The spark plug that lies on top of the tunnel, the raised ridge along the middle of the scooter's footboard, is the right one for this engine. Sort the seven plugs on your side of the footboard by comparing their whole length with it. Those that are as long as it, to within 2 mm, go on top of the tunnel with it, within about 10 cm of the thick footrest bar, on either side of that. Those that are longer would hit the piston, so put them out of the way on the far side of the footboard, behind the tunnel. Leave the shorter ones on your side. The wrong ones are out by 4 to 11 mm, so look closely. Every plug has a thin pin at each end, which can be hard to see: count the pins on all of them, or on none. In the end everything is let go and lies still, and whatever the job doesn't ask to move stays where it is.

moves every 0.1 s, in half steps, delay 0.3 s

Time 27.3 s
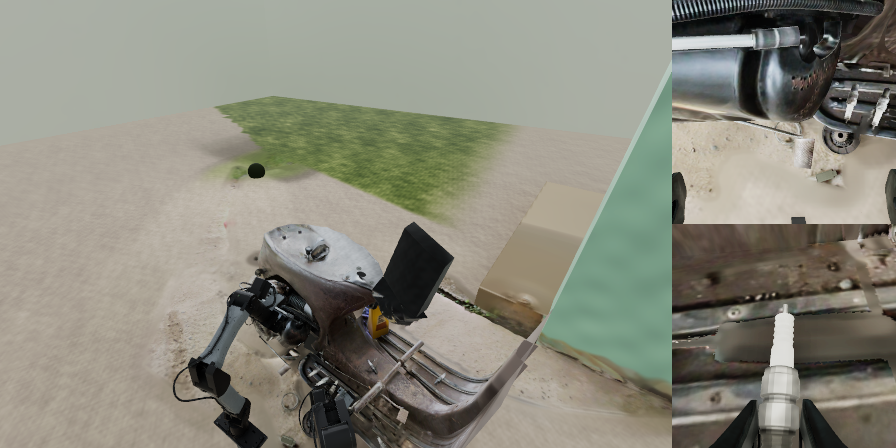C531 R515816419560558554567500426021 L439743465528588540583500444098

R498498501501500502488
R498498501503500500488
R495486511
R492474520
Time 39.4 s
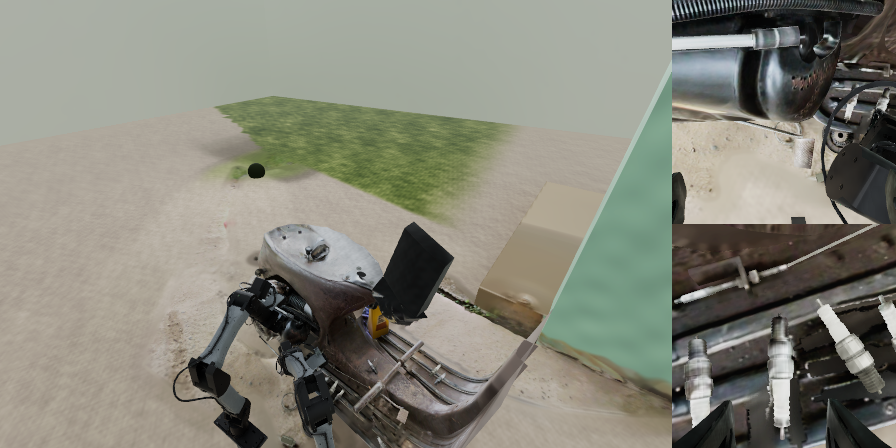C531 R483804447552578533552501415046 L439744465528588540583500444098

R522552506493496497500
R517540503493494497500
R508526501494494499500
R506516501494494499500
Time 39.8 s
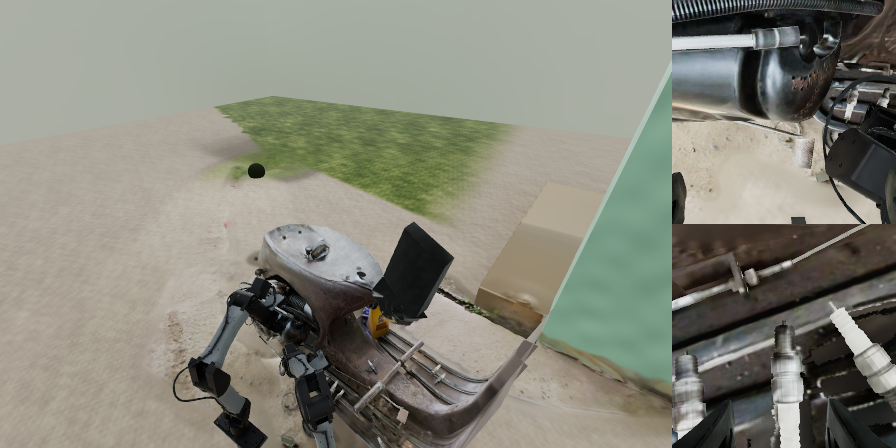C531 R487813449553578533551502414046 L439744465528588540583500444098

R503510500494494499500
R502506499494494499500
R499504498494494499500
R499504498496496501500
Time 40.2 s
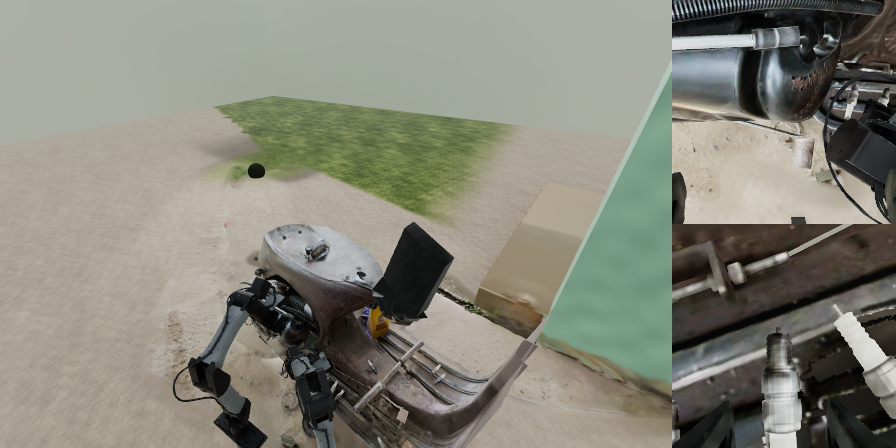C531 R488816450553578533551502414046 L439744465528588540583500444098

R499504498496496501500
hold
hold
R496502498
R496502498
